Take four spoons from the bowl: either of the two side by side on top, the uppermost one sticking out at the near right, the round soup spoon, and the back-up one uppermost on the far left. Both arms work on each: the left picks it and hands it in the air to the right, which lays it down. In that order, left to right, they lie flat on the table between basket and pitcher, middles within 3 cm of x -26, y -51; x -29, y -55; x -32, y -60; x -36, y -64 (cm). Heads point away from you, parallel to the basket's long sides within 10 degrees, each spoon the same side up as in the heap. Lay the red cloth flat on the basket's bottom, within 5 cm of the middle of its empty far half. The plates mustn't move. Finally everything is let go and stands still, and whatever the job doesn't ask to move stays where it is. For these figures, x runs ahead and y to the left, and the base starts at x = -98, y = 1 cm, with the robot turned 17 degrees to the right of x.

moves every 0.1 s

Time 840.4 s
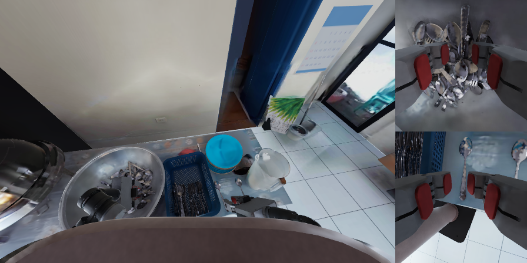C551 R541709293465587534592525531036e613618210 L410709305496596529514529405050e400622218 E500550

R496488503499500502500 L500501499503500500500
R495487503499500503500 L499502498503500501509
R495486505500500503505 L499502499
R496487504499500503500 L499502499502500500500
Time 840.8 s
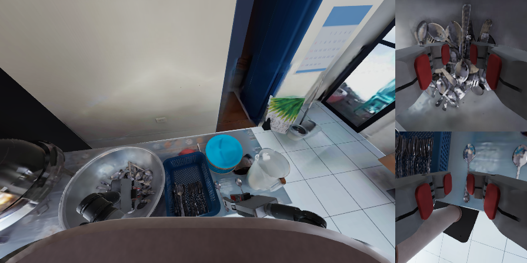C551 R539703294461586533591529531032e615619212 L409709305495594533513534407049e400621214 E500550

R495486504499500503500 L498501499503500500508e501496487
R496487504500501503505 L498502497502500501500
R496490503 L499502499
R496491502499500502500 L500501499502500500507
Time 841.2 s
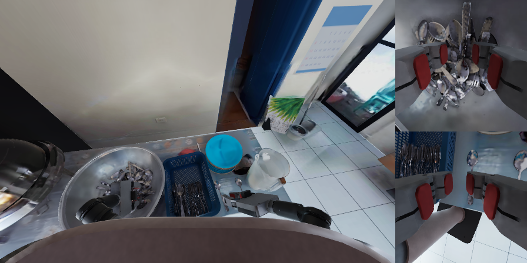C551 R538698296458585532590533530033e615619214 L409710305494593537513537408052e400620210 E500550

R495488504499500503500 L500501499503500500500
R495486505499500503500 L499503497502500501500
R495487504499500503500 L499502499503500500508
R495487504499500503500 L499502499
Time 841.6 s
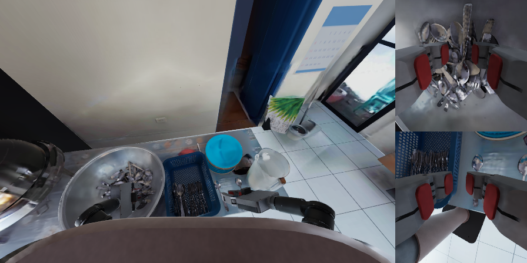C551 R535693297454583531588538528034e618619219 L409711304495591540513541410048e399619205 E500550

R495487504499501503506 L498502498502500501500
R498488504500499502500 L498502499503500501508
R499490503 L500502498
R498491504500499501507 L499501498
